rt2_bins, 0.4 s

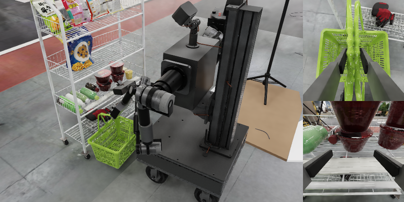R 710 -132 429, 93 -13 -33, -13 -99 0, 78. L 515 123 393, 49 3 -87, 7 -100 1, 23. Base. Camera -424 1234 1505, 42 -71 -56, -86 -51 0

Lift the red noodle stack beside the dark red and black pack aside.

0 162 122 108 127 135 128 16 128 128 128 128 128 128 205 128 128 128
